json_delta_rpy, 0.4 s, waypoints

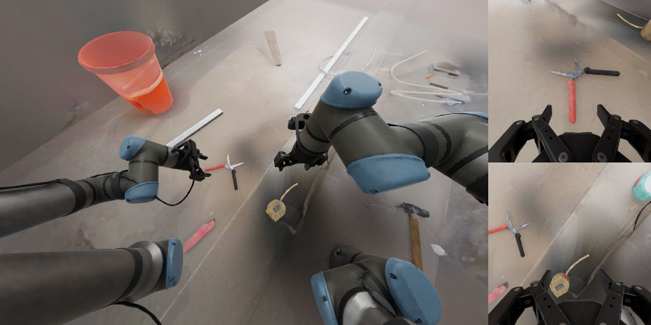R 320 -166 156, -1 0 -100, 5 -100 0, 87. L 385 178 12, 16 -55 -82, -96 -30 1, 87. Camera 123 1 620, 43 1 -90, 1 -100 -1

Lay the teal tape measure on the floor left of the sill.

{"right": {"position": {"x": 0.1, "y": 0.0, "z": 0.6}, "rotation": {"roll": 0.1, "pitch": -0.3, "yaw": 0.1}}, "left": {"position": {"x": 19.9, "y": 32.3, "z": 70.1}, "rotation": {"roll": 0.1, "pitch": -0.2, "yaw": 0.1}}}
